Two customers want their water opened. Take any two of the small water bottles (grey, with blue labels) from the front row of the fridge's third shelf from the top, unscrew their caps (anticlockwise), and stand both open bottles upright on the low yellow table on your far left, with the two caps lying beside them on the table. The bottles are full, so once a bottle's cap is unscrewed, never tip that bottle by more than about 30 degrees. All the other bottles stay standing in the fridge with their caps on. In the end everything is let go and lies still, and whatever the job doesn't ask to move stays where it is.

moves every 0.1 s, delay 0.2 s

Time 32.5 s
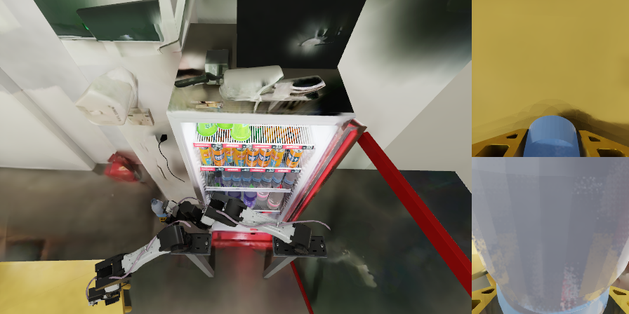C557 R412770348405525518518500598054 L339849262458589484466500594029

hold
hold
hold
hold
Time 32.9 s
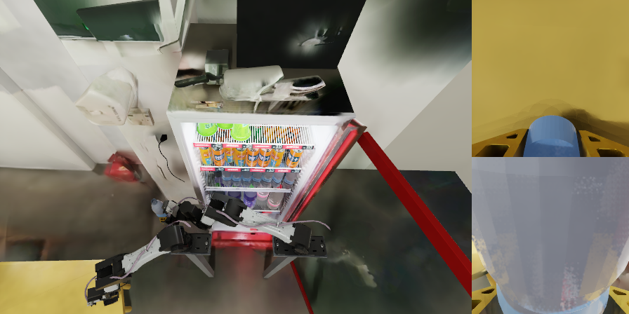C557 R412770348405525518518500598054 L337848261457589484466500594029

hold
L500501501500500500518
L500501501500500500518
L500501501500500500516
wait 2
L498499499
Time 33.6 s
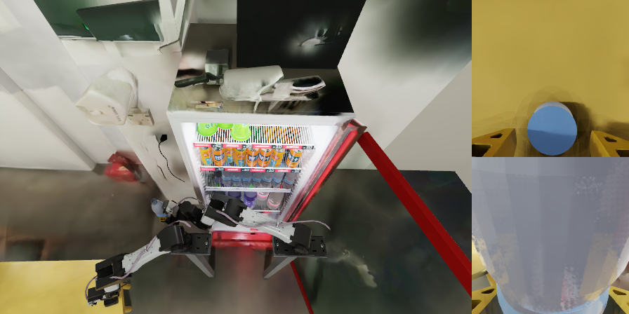C557 R412770348405525518518500598054 L338849261458589484466500594045

L503477501501500498500
L507456503502500496500
L507434506502502495500
L489413502500504501500
